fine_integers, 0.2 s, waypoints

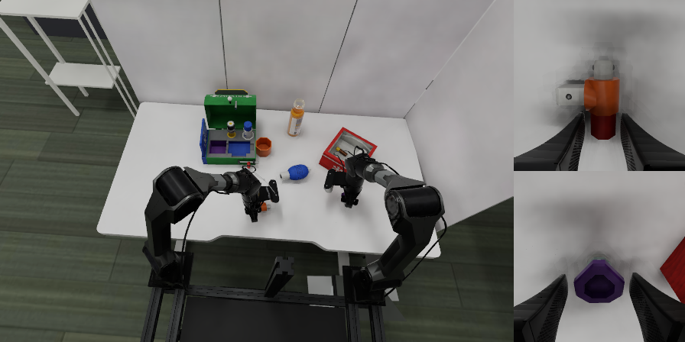R 290 -279 38, -5 -18 -98, 97 -25 0, 62. L 224 62 18, 3 -10 -99, -98 -21 0, 34. Camera -136 40 961, 48 2 -88, 8 -100 2
29001,-27907,3809,23854,18492,-2327,6178,22369,6172,1793,23969,-19310,1262,3353

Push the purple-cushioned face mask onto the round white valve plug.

29104,-27962,3497,23865,18478,-2301,6244,22341,6269,1468,23930,-19321,1227,3344
